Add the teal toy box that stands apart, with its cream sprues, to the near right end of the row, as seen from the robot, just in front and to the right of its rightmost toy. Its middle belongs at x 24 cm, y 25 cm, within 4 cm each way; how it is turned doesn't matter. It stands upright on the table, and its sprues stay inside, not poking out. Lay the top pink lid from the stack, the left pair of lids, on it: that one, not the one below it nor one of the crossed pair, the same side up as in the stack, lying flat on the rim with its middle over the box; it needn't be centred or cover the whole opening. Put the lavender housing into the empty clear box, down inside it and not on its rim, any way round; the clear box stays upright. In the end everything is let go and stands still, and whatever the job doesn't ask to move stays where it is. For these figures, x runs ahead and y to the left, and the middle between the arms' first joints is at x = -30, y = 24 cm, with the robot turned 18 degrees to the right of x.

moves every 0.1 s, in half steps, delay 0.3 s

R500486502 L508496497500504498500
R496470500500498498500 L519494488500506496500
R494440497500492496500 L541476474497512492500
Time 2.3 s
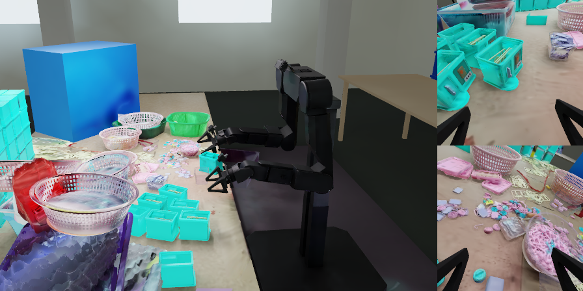C520 R476687752407536489476468592099e592681788 L490685636407535488488502599099e611683640

R490414501500490496500 L564472467495520487500
R486410500502488498500 L574464454493520489500
R491430489501486494500 L569462456493520487500
R497456488501488492500 L556466466495516491500
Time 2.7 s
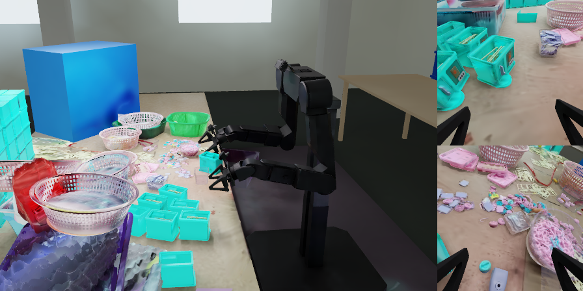C520 R478686752412545486470469590099e590680790 L494682637408539499498500600099e614682634

R498466482501486490500 L556466466493516491500
R501474474502482486500 L564470469495520487500
R499474476503484490500 L558470464493518491500
R502476468504480486494 L556472464493516489500
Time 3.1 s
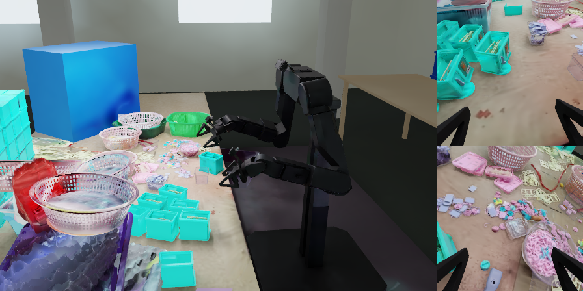C520 R478677750418554480459471587099e583678795 L506676632412546513515500599099e624673619

R509482459502476478494 L562470469495520487500
R502480462504476478486 L550474469493516491500
R503484460505474476489 L533484472493508493500
R502492462507474475484 L515492490
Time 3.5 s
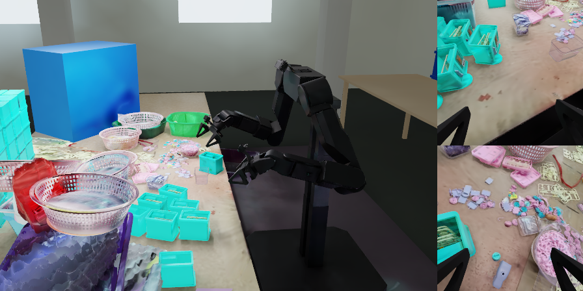C520 R480676746430566472445477580095e575675797 L518671629419553527530498595099e632663607

R502496466507476473490 L509500493
R502498466505478472485e422452527 L505500494
R502500466505478474490e422444533 L505498492
R497504488510486487495 L505500494
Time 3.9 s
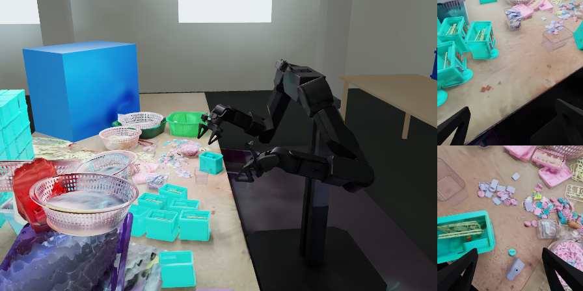C520 R483673738451579464428486568074e563671799 L523668625423556530536499593099e636656600

R494510485503492492490 L503500494
R500520482503492490490e470470519
R500520480501492488495e465462524
R495510493505492494500
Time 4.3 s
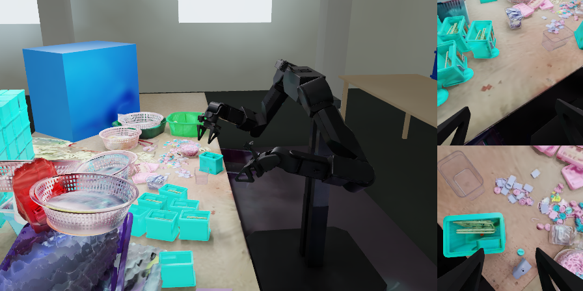C520 R483673734466586462419494559058e551663803 L523668625423556530536500593099e636655600

R492504499
R497508492498498498480e478470520
R497510488500498498480e473462525
R494514501506498499491
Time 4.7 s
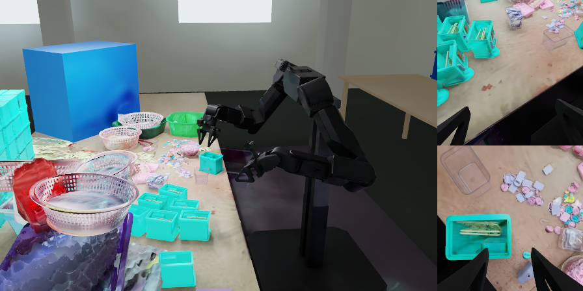C520 R484676731473588462417498555050e547659806 L523668625423557530536500593099e636655600

R494508495
R499508494e487484507
R499504492e487484507
hold
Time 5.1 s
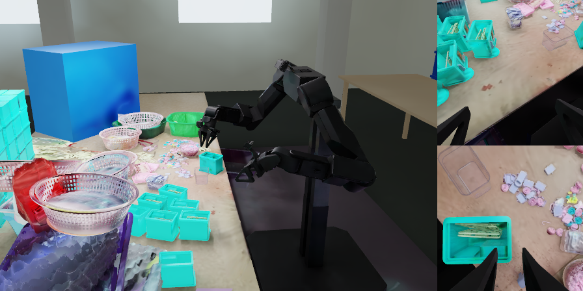C520 R483678730474588462416499555029e544655809 L523668625423557530536500593099e636655600

R494496499
R496498498
R496498498
hold
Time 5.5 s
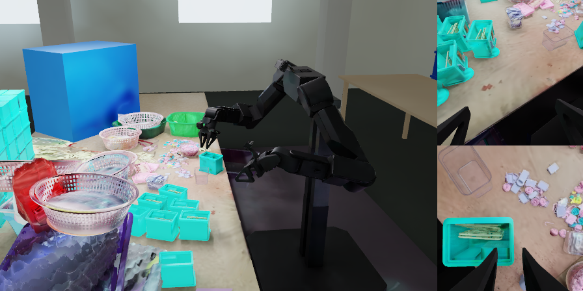C520 R483679729474588461416499554029e543654809 L523668625423557530536500593099e636655600

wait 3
R498506500
R496512498
R494526495500498500500e489486505
R493536493e488486503
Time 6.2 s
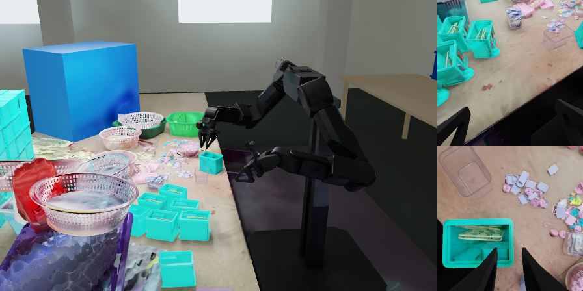C520 R483679729474588461416500554029e542653809 L523668625423557530536500593099e636655600

R494540499
R494536495
R497532492
R499532492
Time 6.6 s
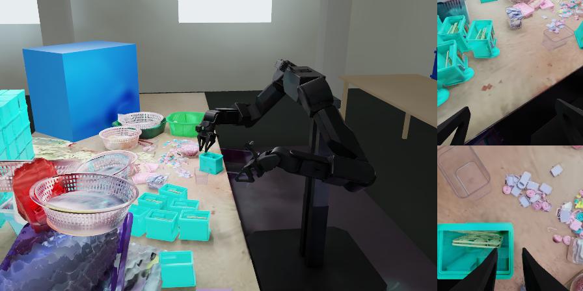C520 R482684728475588459415500553029e541652810 L523668625423557530536500593099e636655600

R499524488e491500491
R504518486e491500493
R505510492
R500502496
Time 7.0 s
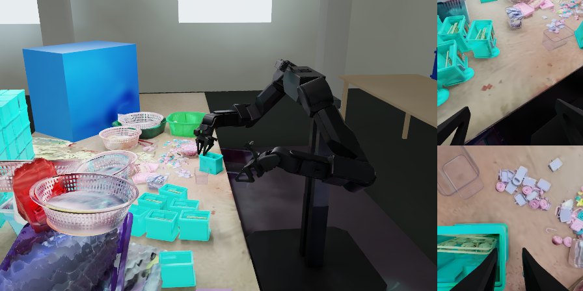C520 R480689728474588460416499554029e541652809 L523668625423557530536500593099e636655600

R500502496502498500471
R500502496502498500471
R500502498500500500486
R500500498500500500495
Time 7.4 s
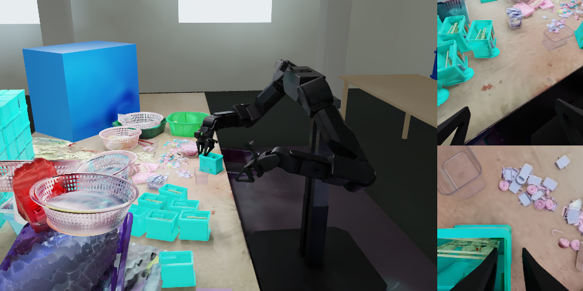C520 R481690727475588461416500554022e540652809 L523668625423557530536500593099e636655600

R500500498500500500495
R500500496500500500495
R498492498
R496484500
R491460505
R487436507
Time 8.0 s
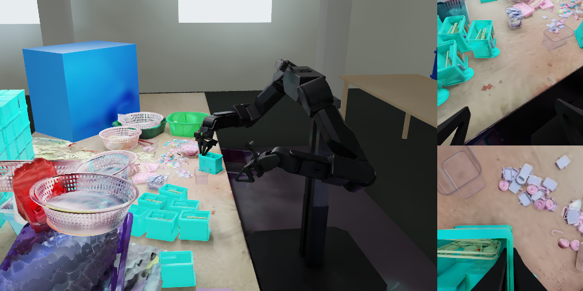C520 R481691727475589461415500553006e540651809 L523668625423557530536500593099e636655600

R483416506
R486402502495500506495
R492420503495498506495e477454522
R494440501495498508495e479452524
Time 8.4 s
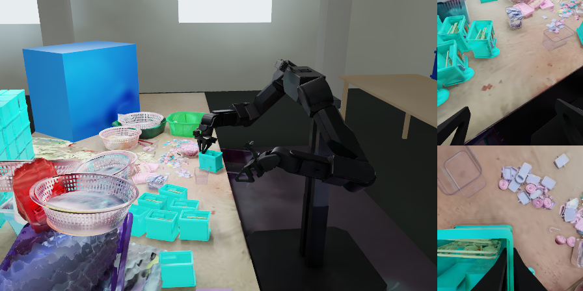C520 R480686728478590463415501553006e538649809 L523668625423557530536500593099e636655600

R501470506
R512488497
R513492493
R511492495
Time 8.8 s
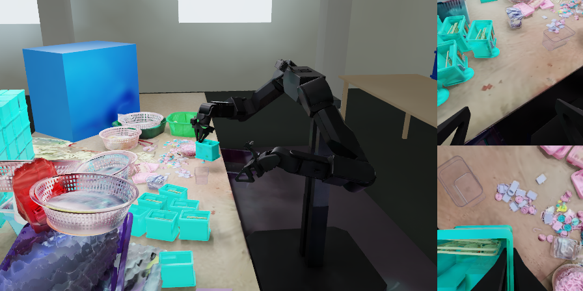C520 R477674729475589462416500555006e534643811 L523668625423557530536500593099e636655600

R511492495
R511492495
R506496499
R504498502
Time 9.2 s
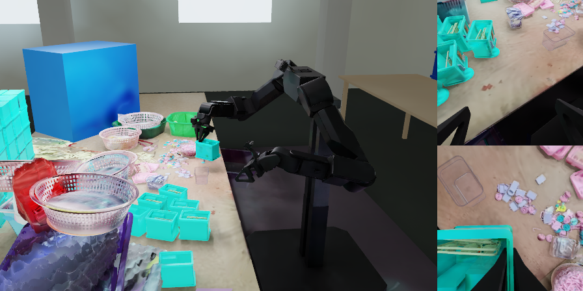C520 R477673729475589462416499554006e534642812 L523668625423557530536500593099e636655600

hold
hold
hold
hold
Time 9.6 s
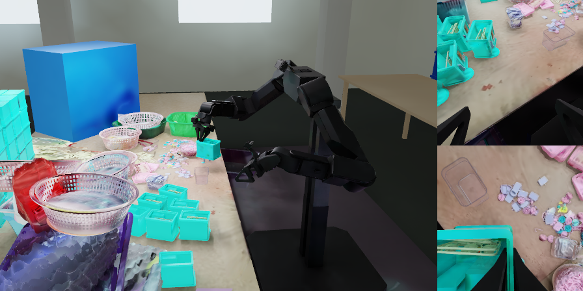C520 R478672728475589461415500553006e534642812 L523668625423557530536500593099e636655600

R498500486
R495498473
R488496446
R480492423e446490446
R478494423e446482448
R477500437504496500495
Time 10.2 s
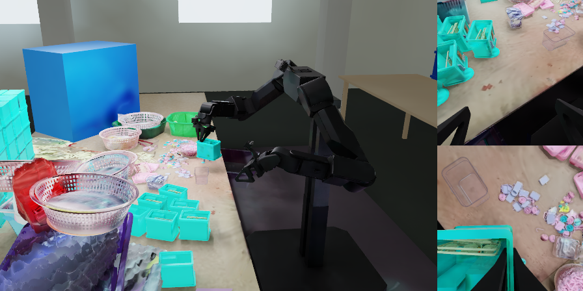C520 R478672726475589461416500554006e532642810 L523668625423557530536500593099e636655600

R477506433
R479504421500498498495
R482502446e465484454
R475502451504500502495e465476458
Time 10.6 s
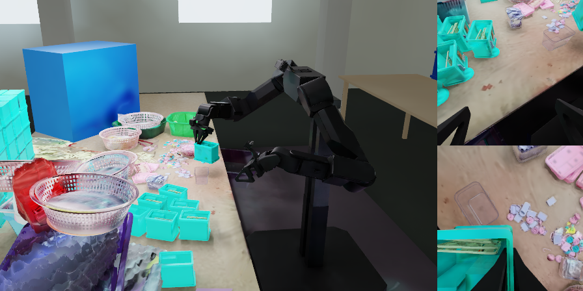C520 R476671712476588460414500552006e524640801 L523668625423557530536500593099e636655600

R474502445504498500495
R474502425500498500495
R485500438
R480502445
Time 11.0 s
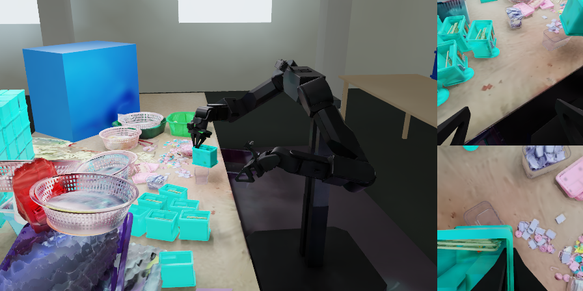C520 R473671701477589460413500550006e518639791 L523668625423557530536500593099e636655600

R472502443504500502495e471476440
R470502428e468470428
R483496440502496500495
R484500444
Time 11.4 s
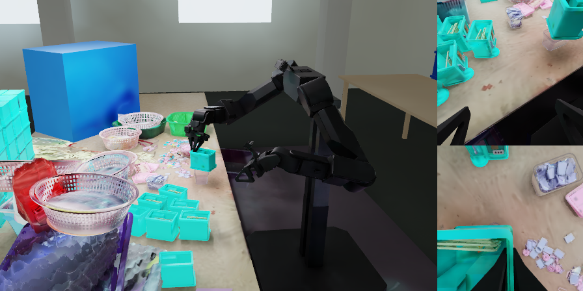C520 R472672688478588458412501548006e513638780 L523668625423557530536500593099e636655600

R478506441502500498495
R474504429502500500495
R483496440
R482504446502498500495
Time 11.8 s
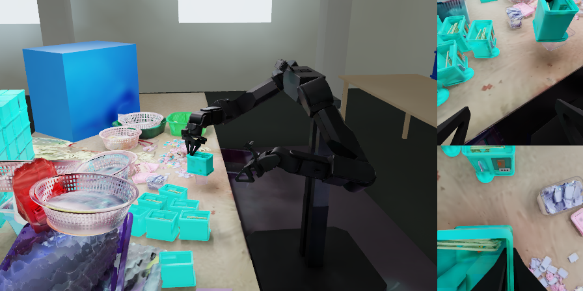C520 R469672676479588458411501546006e509635769 L523668625423557530536500593099e636655600

R476512441
R469516440504502500495
R483530438
R483554454
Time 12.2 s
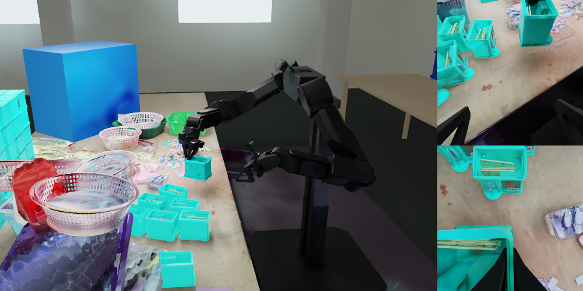C520 R467672664480588457410501543006e507632757 L523668625423557530536500593099e636655600

R484554484508502501495
R488560501508502499495
R492566503
R498568504
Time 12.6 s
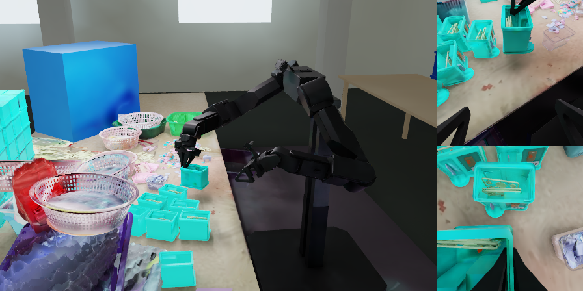C520 R464677653481587456409501542006e507630746 L523668625423557530536500593099e636655600

R504558502
R500534498
R498520498
R500514496
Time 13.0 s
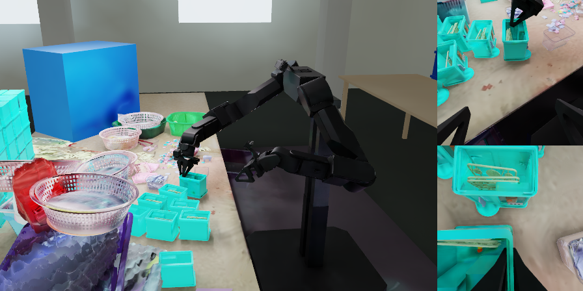C520 R463687653481588457409501542006e508632743 L523668625423557530536500593099e636655600

R502512498
R502510496502500500531
R502510496502500500531
R502510498502500500523
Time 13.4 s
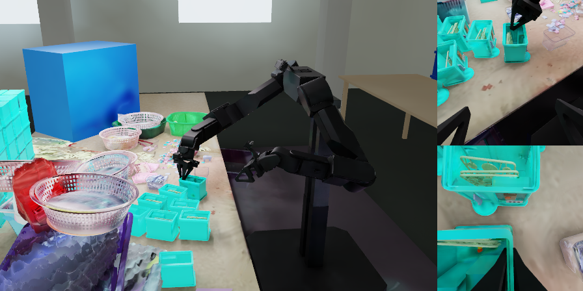C520 R463690653480588457409501542006e508633742 L523668625423557530536500593099e636655600

R502510498
R504508498
R502504500
R500502500
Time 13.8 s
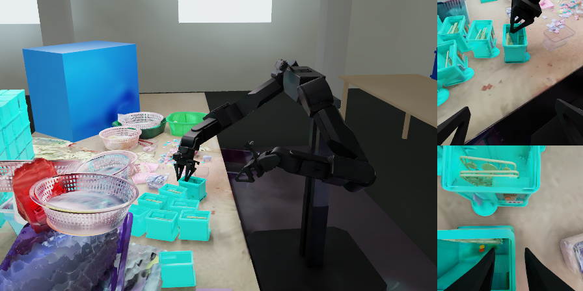C520 R463690653480588457409500542035e509633741 L523668625423557530536500593099e636655600

R496488504500500500520
R495476509500502500520
R492448519500500502516
R497428524498498502507e481476544
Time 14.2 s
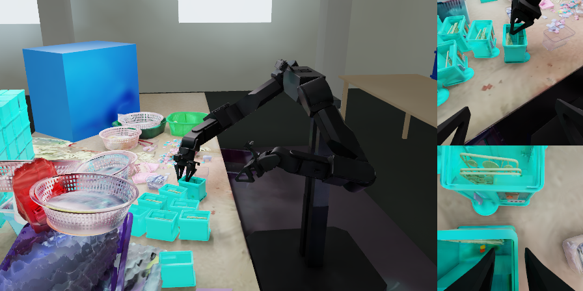C520 R463691653481589458409500542040e509633741 L523668625423557530536500593099e636655600

R489428527494500503500
R487436525495498506500
R501464508
R504478498
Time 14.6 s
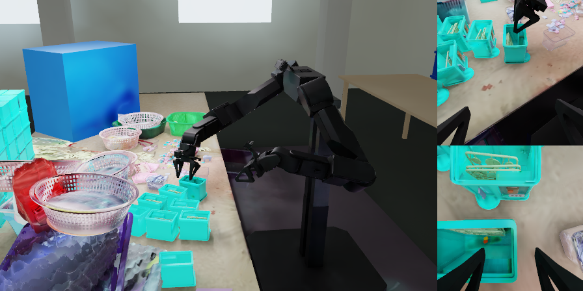C520 R464685656481590459410501543059e508632745 L523668625423557530536500593099e636655600

R500484498
R500484500
R500486500
R500486500
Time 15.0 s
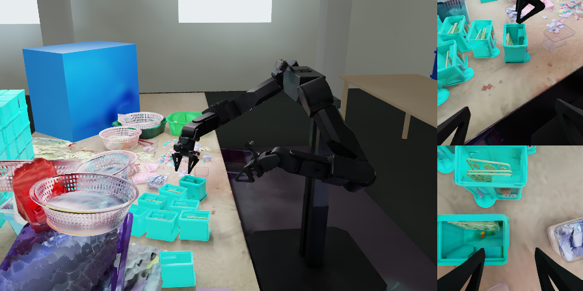C520 R463681658480589459409499542059e506630749 L523668625423557530536500593099e636655600

R498490502
R496492504
R496494504
R498494500
R498494500
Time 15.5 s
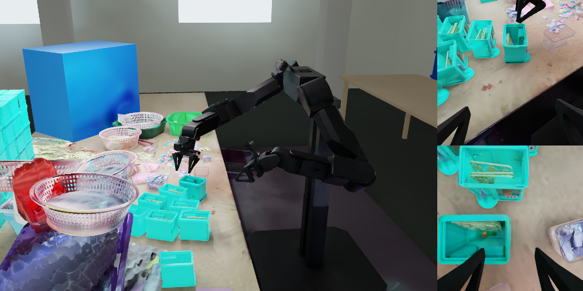C520 R463680658481589458409500542059e506630749 L523668625423557530536500593099e636655600

hold
hold
hold
hold
